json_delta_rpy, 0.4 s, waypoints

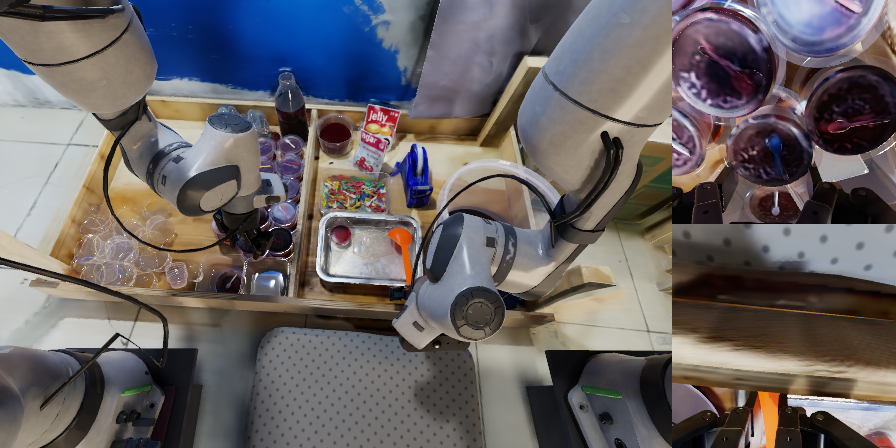R 219 -124 67, 34 1 -94, -4 100 0, 18. L 313 263 77, -23 12 -97, -46 -89 0, 60. Camera 7 51 830, 45 0 -90, 0 -100 0

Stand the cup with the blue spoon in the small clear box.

{"right": {"position": {"x": 0.8, "y": 4.7, "z": 71.6}, "rotation": {"roll": -0.1, "pitch": 0.2, "yaw": 0.3}, "grip": 0.00}, "left": {"position": {"x": -0.9, "y": 0.7, "z": 11.6}, "grip": 0.23}}
